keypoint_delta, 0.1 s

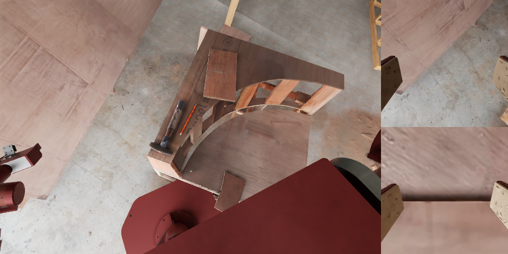R 506 888 48, -1 98 20, 97 -4 25, 72. L -559 723 180, -28 74 61, 90 -1 43, 74. Base. Head -25 68. Camera 693, 8 92 39, 100 -9 0

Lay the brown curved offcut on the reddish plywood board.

R481481472518508503520487521 B500500501 E500500
